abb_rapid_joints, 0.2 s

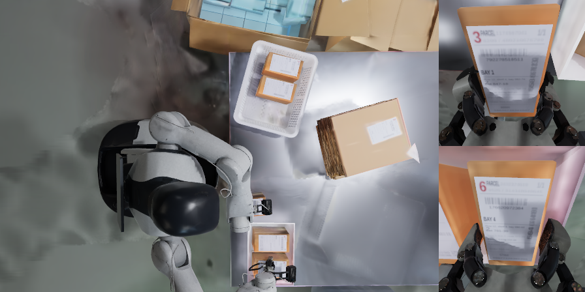R joints 55 -42 -87 -99 43 11 29, 426 -419 139, 26 0 -97, -1 -100 0, 99. L joints -30 -114 38 -81 -123 49 11, 320 -130 130, 21 2 -98, 7 -100 0, 90. Camera 185 220 2000, 0 -3 -100, 100 -1 0
T_ROB_R: MoveAbsJ [55.3,-42.0,-87.0,-98.6,42.7,10.6,28.5], vmax, fine, tool0;
T_ROB_R: g_MoveTo 99.3;
T_ROB_L: MoveAbsJ [-29.8,-114.5,37.9,-81.3,-123.0,48.8,11.1], vmax, fine, tool0;
T_ROB_L: g_MoveTo 90.0;

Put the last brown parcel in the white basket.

T_ROB_R: MoveAbsJ [63.7,-42.6,-89.2,-100.8,43.2,10.7,33.6], vmax, fine, tool0;
T_ROB_R: g_MoveTo 98.2;
T_ROB_L: MoveAbsJ [-36.4,-109.9,33.9,-86.0,-123.8,51.3,9.7], vmax, fine, tool0;
T_ROB_L: g_MoveTo 49.8;
